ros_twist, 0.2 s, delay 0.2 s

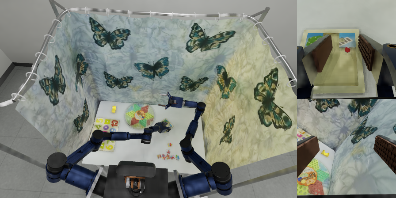R 586 -105 325, 11 99 -1, 75 -7 66, 75. L 508 -210 32, 48 -54 -69, -74 -67 1, 39. Camera -146 -44 1390, 57 2 -82, 6 -100 2

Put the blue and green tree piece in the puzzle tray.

right_twist: {linear: {x: 0.000, y: 0.000, z: 0.000}, angular: {x: 0.00, y: 0.00, z: 0.00}}
right_gripper: {position: 0.075}
left_twist: {linear: {x: 0.001, y: 0.012, z: -0.001}, angular: {x: 0.04, y: -0.02, z: 0.00}}
left_gripper: {position: 0.039}
